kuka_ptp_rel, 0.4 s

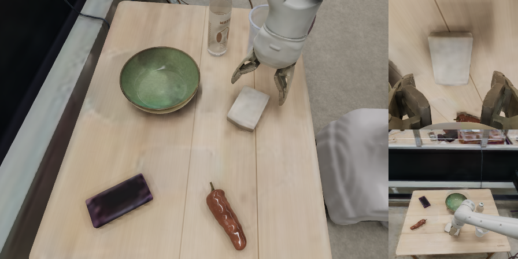R joints -31 56 80 95 -56 64 -189, 491 -23 75, 11 24 -96, -91 42 0, 108. Camera 614 338 554, 3 -46 -89, -100 -7 0

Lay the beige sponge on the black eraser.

PTP_REL {A1 2.52, A2 3.72, A3 -2.23, A4 -0.19, A5 -4.34, A6 -1.97, A7 2.90}
GRIP(108.3)
